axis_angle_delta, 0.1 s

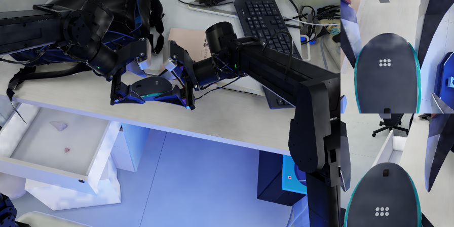R 384 78 424, -23 87 -43, 97 24 -2, 62. L 375 123 431, 15 -62 -77, -97 -25 1, 87. Camera -25 -39 935, 55 12 -83, 22 -98 0

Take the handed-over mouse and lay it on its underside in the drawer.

right position: 0.0 0.0 0.0; rotation: -0.29 -0.88 0.37 0.1; gripper: 2.1
left position: 0.1 0.0 0.0; rotation: 0.52 -0.52 0.67 0.1; gripper: 8.4
